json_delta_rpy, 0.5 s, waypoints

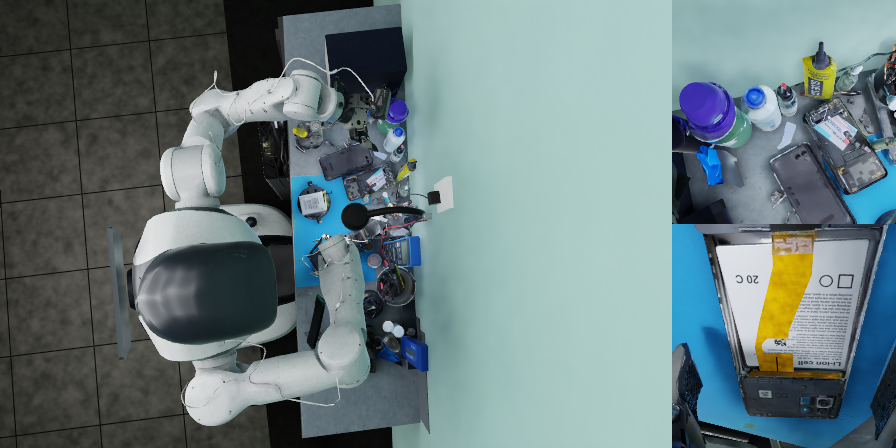R 303 32 23, 1 5 -100, 38 -92 -4, 98. L 456 344 338, 80 -22 -56, -28 -96 -3, 120. Camera 276 14 1510, 3 8 -100, 99 -12 2

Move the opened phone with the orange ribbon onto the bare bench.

{"right": {"position": {"x": -0.4, "y": -0.7, "z": -7.1}, "rotation": {"roll": 0.1, "pitch": 0.0, "yaw": -0.6}, "grip": 0.73}}
